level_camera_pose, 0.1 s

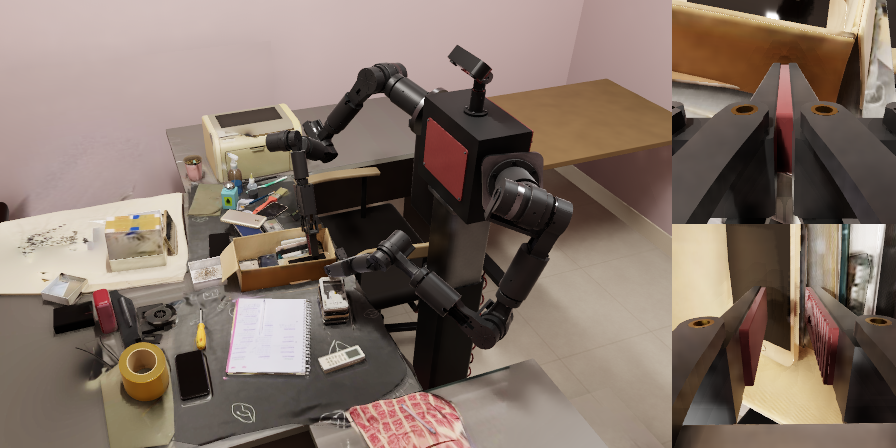R -73 1218 1632, 15 90 -40, -31 43 85, 24. L -24 1219 1535, -39 62 68, 87 1 49, 0. Camera 1282, 0 56 83, 100 0 0
R482805658515590460469543585024 L494805634461562568587501549000

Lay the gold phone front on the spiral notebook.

R482805657515590460469543585026
